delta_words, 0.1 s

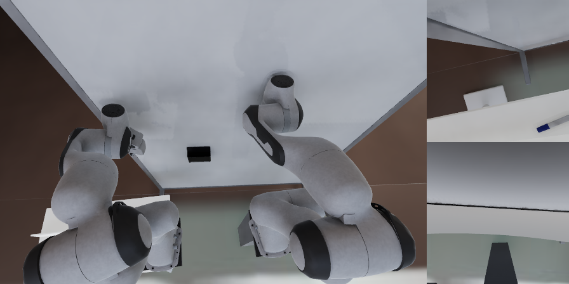R 203 810 480, 0 100 -1, 99 0 11, 78. L -411 866 409, -26 96 -7, 95 25 -17, 78. Camera 1289, -2 89 46, 100 2 0

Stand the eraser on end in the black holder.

L left 35 down 42 near 9 tipnear 4 cw 8 tipleft 3
